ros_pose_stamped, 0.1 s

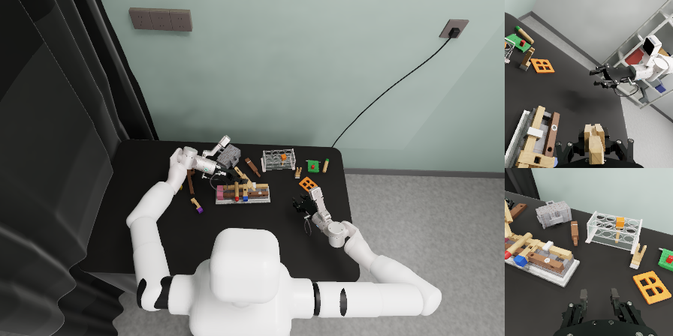R 452 -227 141, 79 45 -42, 50 -87 1, 32. L 505 14 198, -16 -94 -30, -75 -8 65, 23. Camera -137 -11 1309, 53 0 -85, 3 -100 3
right_pose: {position: {x: 0.4519, y: -0.2272, z: 0.1411}, orientation: {x: -0.814, y: -0.220, z: -0.520, w: 0.136}}
right_gripper: {position: 0.0324}
left_pose: {position: {x: 0.5047, y: 0.0140, z: 0.1977}, orientation: {x: 0.711, y: -0.383, z: 0.186, w: 0.559}}
left_gripper: {position: 0.0232}

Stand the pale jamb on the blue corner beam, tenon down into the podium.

right_pose: {position: {x: 0.4521, y: -0.2272, z: 0.1415}, orientation: {x: -0.814, y: -0.220, z: -0.521, w: 0.136}}
right_gripper: {position: 0.0334}
left_pose: {position: {x: 0.5085, y: 0.0134, z: 0.1913}, orientation: {x: 0.724, y: -0.442, z: 0.191, w: 0.493}}
left_gripper: {position: 0.0000}
